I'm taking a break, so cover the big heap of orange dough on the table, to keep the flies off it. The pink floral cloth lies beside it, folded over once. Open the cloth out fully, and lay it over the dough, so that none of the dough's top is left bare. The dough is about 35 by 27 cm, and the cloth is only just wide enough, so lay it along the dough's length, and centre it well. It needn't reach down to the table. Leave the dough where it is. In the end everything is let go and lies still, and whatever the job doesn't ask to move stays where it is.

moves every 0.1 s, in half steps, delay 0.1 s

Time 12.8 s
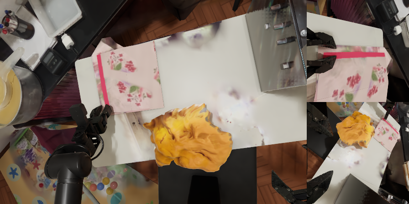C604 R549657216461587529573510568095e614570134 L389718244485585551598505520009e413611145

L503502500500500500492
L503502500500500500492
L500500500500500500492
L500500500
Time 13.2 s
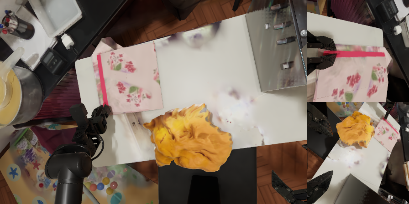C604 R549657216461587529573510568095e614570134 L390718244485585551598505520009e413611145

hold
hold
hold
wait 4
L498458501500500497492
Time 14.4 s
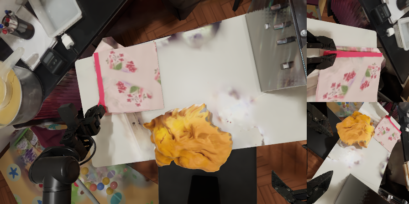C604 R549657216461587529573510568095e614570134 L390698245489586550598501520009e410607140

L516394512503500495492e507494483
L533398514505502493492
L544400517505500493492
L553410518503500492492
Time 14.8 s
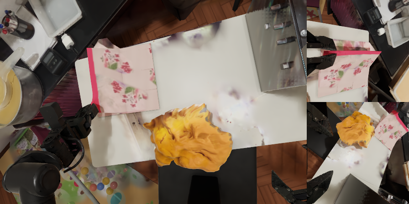C604 R549657216461587529573510568095e614570134 L399679246494586551598495519009e413608139

L555414524506500492492
L564420524505500493492
L576424527505502493492e544538541
L573436529508502493492e541532541
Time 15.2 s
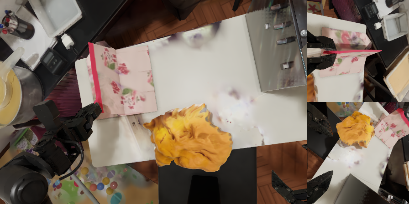C604 R549657216461587529573510568095e614570134 L412666248499586551598490519009e419613144

L561454521506500495492
L560462517503500495492
L560468517503500495492e506508519
L561478516e509508516
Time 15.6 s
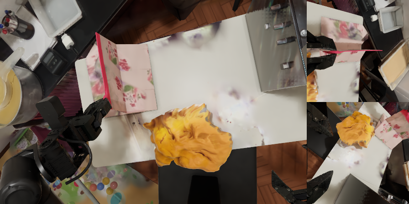C604 R549657216461587529573510568095e614570134 L425658252502584554597486519009e425617150

L560484511502502496492
L540490510
L531490508502502496492e479494497
L532490509e466490495
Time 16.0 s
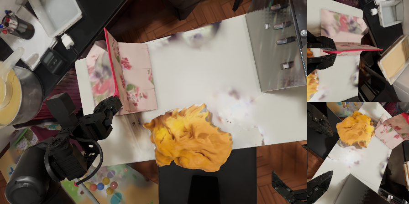C604 R549657216461587529573510568095e614570134 L434656254505584555597483518009e426618151

L533498501
L530498501
L524494503500500497492e469488495
L519492507e455484494
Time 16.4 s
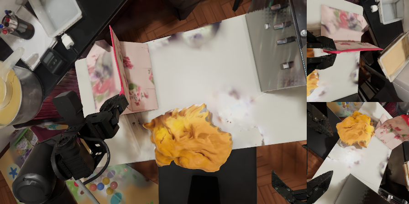C604 R549657216461587529573510568095e614570134 L438655255506584555596481518009e422617151

L514500498
L514500498
L514496501e468486496
L513496502502500499492e462484496
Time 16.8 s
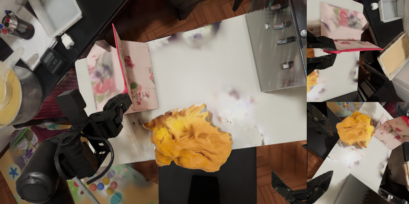C604 R549657216461587529573510568095e614570134 L441655256506584555597481519009e417615150

L511500498
L506500498
L503498500
hold
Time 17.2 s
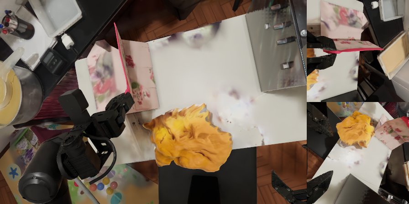C604 R549657216461587529573510568095e614570134 L442655255506584554597481518009e414614150

hold
hold
hold
hold
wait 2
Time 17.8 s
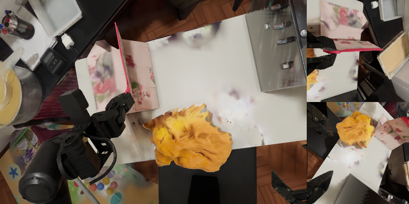C604 R549657216461587529573510568095e614570134 L442655255506584555597481518009e415614150

hold
L530500503
L559500507500500497492
L583498510502502493492
L552498508e502506514
L552500508e494504518
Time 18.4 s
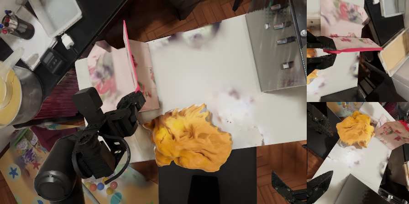C604 R549657216461587529573510568095e614570134 L454655256508583555596479518009e420617153

L562506510
L579506511499504496492
L578508514500502494492
L574510518e521512530
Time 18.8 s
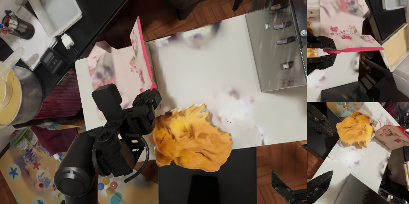C604 R549657216461587529573510568095e614570134 L465656259507583555596480518009e423619157

L577510512499502496492e510510533
L570520513
L567528516497500497492
L573532516
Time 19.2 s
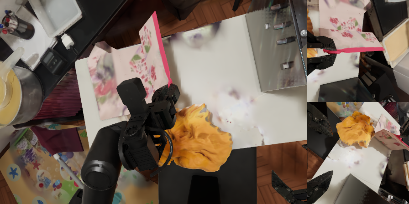C604 R549657216461587529573510568095e614570134 L479660262509583555596478518009e428621162

L546518513e500504527
L543524510e489502530
L545536519500500500492
L564544516
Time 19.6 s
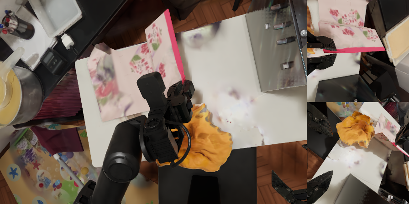C604 R549657216461587529573510568095e614570134 L490667265509583554595477519009e431622167

L540526510
L538530510e499502533
L545540519497500500492e504502544
L553550518
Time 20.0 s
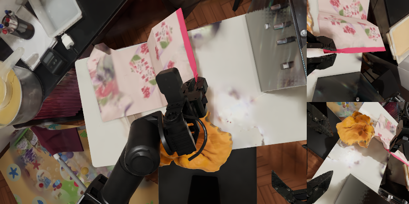C604 R549657216461587529573510568095e614570134 L497673267509584553595477520009e435623172

L551550519497500500492
L548556516
L547558517496500501492e518498548
L529538509e497496548
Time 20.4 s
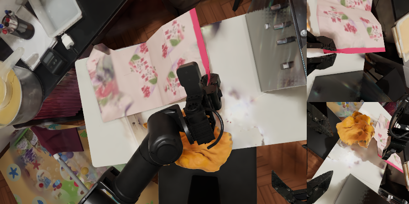C604 R549657216461587529573510568095e614570134 L508684271509585551595477521009e440623179

L520540511
L523556512497500503492
L529564506
L525564507e516494539
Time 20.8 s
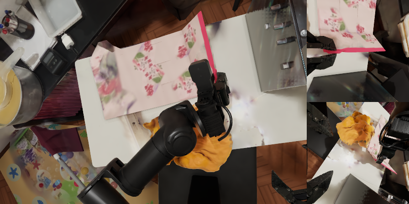C604 R549657216461587529573510568095e614570134 L511693273508586551595479521009e443623185

L522570504496502501492e513492542
L515568505495504504492
L512538505
L508532503
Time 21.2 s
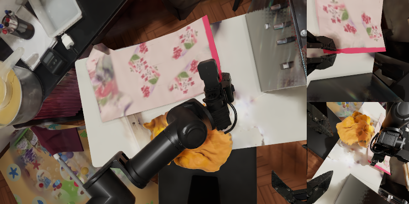C604 R549657216461587529573510568095e614570134 L515706274508587548596480521009e446621191

L508534503e507492529
L506536500e503492531
L501528504500502503492
L503522503
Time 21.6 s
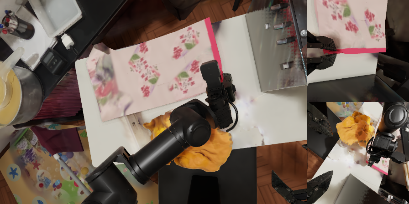C604 R549657216461587529573510568095e614570134 L516712274507587548596480521009e448620194

L507518502
L504514502e503494521
L503514500e500492524
L500512506
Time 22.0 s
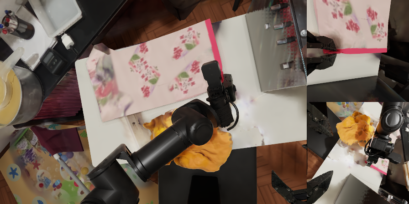C604 R549657216461587529573510568095e614570134 L516715274508588548596480521009e449620197

L500512503498502501492
L504510502
L504506502
L503502500
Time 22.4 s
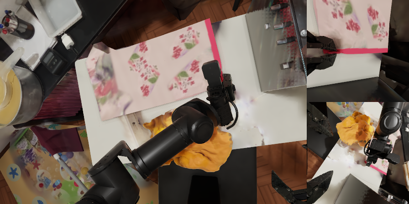C604 R549657216461587529573510568095e614570134 L516717274507588547596481521009e450619198

hold
hold
L503500500500500500534
L503500500500500500534
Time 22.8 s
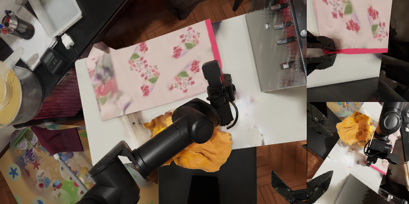C604 R549657216461587529573510568095e614570134 L516717274507588547596481521021e450619198

L501500502500500500529
L501500502500500500512
hold
hold
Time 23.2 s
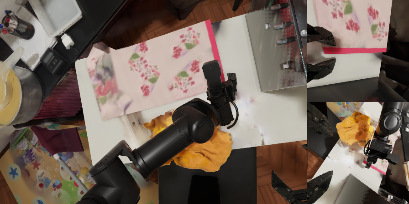C604 R549657216461587529573510568095e614570134 L517717274507588547596481521041e450619198

hold
hold
L498488501
L498476501
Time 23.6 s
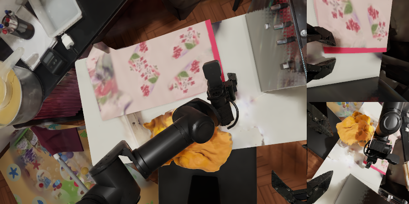C604 R549657216461587529573510568095e614570134 L517716274507588547596481521041e450619198

L498470501
L500472500
Re511492509 L499472498e476498513
Re513490512 L499472498e475496514
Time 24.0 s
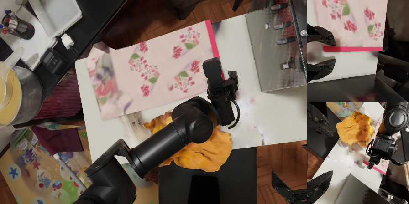C604 R548657216460587529573510568095e615569134 L517710274508588546596480522041e447619199

L497468505
L500478503
L497482500500500500525
L492476499500500500525
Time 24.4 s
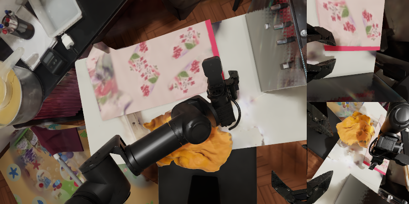C604 R549657216461587529572510568095e616568135 L516705275507588547596481521046e443619201

L492472499500500500520e474496512
Re512488514 L490472498500500500508e475494514
Re513488515 L491468502
L494480502
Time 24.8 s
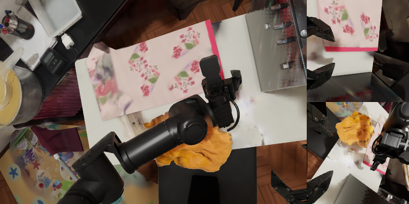C604 R549657216461587529573510568095e617567136 L515699275508588547596480521066e439618202

L489486499
L479484497
L473482497500500503500
Re512488514 L476482494
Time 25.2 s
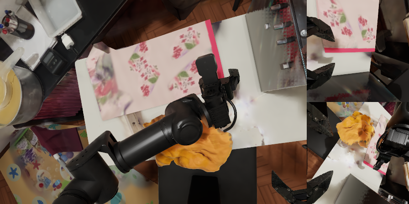C604 R549657216461587529573510568095e618566137 L511696275507588548596481521066e435618202

Re513488515 L478482493
L476482494e468492506
L478486496e473492508
L476484500
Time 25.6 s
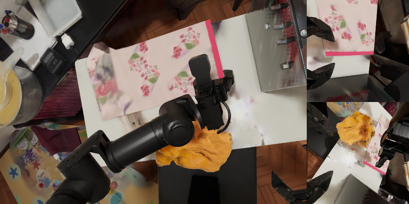C604 R549657216461587529573510568095e619565138 L507693274507588547596482521066e430617202

L475486498
Re512488514 L472488495500498503500
Re513488515 L471488494
L475488493
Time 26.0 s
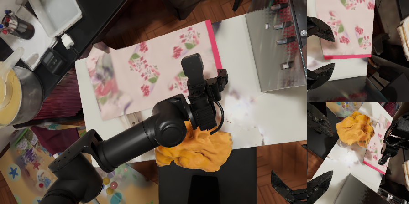C604 R549657216461587529573510568095e619564139 L502690274506588548596482521066e425616202

L471490494
L472490492
L471488494
L471490494
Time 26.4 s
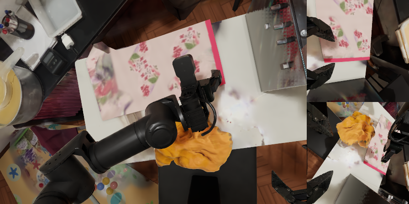C604 R549657216461587529573510568095e620563140 L496687274506588548596482521066e419615201

Re510488515 L471494494
Re512486516 L469496492
L469494492
L471494494
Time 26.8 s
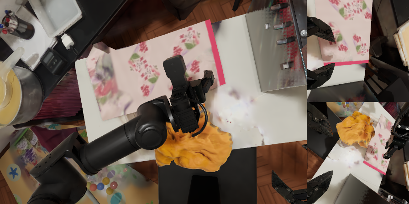C604 R549657216461587529573510568095e621562141 L490686273505588548596483522066e414613199

L472494492
L472494492
L476496494e486498483
Re510488515 L475498493500498500529e486500483
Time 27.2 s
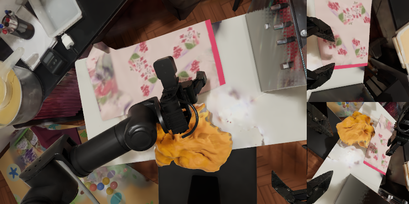C604 R549657216461587529573510568095e622562142 L485685272505588548596483521066e410612198

Re510488515 L474500491500498500529
L469500492500500503523
L469500492498500501510
L471500491
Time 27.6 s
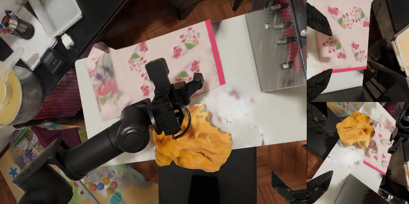C604 R549657216461587529573510568095e622561143 L480685271504588548596483522095e406610195

L469500492
L478500493
Re510488515 L478502493500500503500
Re509488516 L475502490
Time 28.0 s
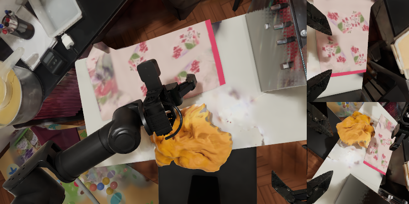C604 R549657216461587529573510568095e623560144 L474685270503588548596484522095e402608194

L471502491
L469500492
L471500491
L470500489e484494479
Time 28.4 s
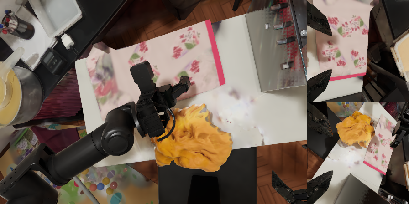C604 R549657216461587529573510568095e624559145 L468685269503588548596484522095e398606191

L474502491e489496481
Re507490515 L474502491498498501500
Re509488516 L472502490
L472502490
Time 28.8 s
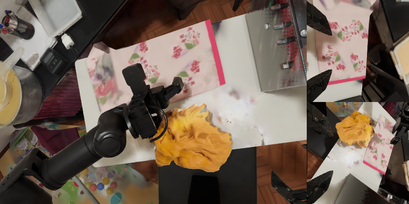C604 R549657216461587529573510568095e624558146 L463685268502588548596485523095e395604189

L470502489
L470500489500500503500
L470502489
L474502491
